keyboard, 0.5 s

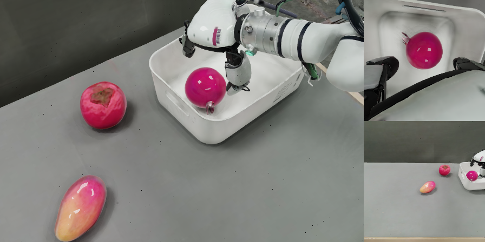R 57 657 639, -11 98 13, -69 -18 70, 87, tips 11 15 158, 12 130 166, -3 67 86, -21 69 81, -40 71 71. Camera 750, 0 79 62, 100 0 0

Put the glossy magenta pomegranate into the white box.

> d7 r59 s7 z7
